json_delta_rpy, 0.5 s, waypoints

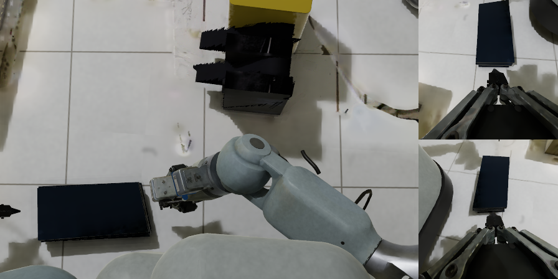R 188 150 104, -17 56 -81, 95 30 0, 0. L 144 431 99, 8 -57 -82, -99 -14 0, 0. Camera 99 36 1434, 16 1 -99, 7 -100 0

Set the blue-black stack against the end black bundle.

{"right": {"position": {"x": 4.0, "y": -6.3, "z": -5.6}, "rotation": {"roll": -0.9, "pitch": -0.2, "yaw": -0.5}}, "left": {"position": {"x": -1.0, "y": 0.8, "z": -1.4}, "rotation": {"roll": 0.2, "pitch": 0.0, "yaw": 0.1}}}
